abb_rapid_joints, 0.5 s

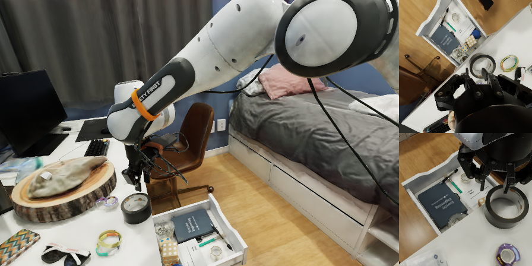R joints 36 42 -2 -84 2 128 -6, 590 414 100, 0 1 -100, -66 75 1, 43. Camera 9 467 525, 83 -39 -40, -43 -90 -2
MoveAbsJ [35.9,42.5,-1.5,-84.3,1.6,128.3,-6.4], vmax, fine, tool0;
g_MoveTo 42.8;

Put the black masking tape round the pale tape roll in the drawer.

MoveAbsJ [37.0,43.1,-2.4,-83.6,1.5,127.9,-5.2], vmax, fine, tool0;
g_MoveTo 42.7;
